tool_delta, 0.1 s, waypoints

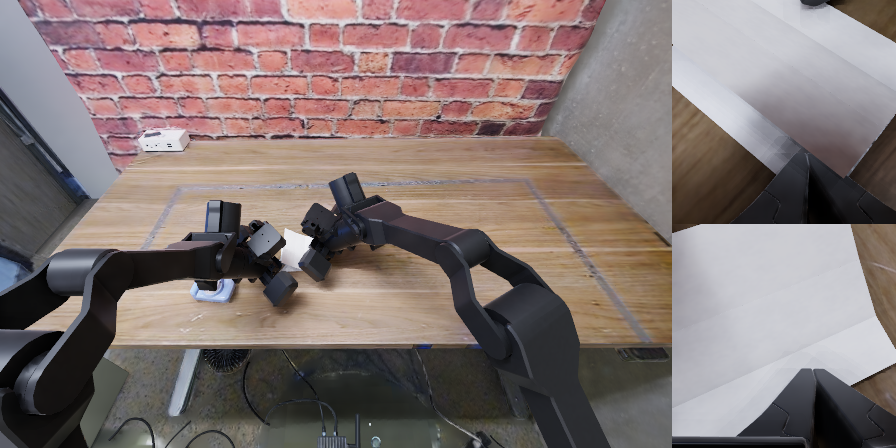R -62 531 435, -61 72 33, 41 -6 91, 0. L -132 531 383, 41 76 51, 67 13 -73, 0. Camera 547, -1 72 69, 100 1 0

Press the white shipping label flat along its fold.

R500500500500499501500 L500500500500500500500
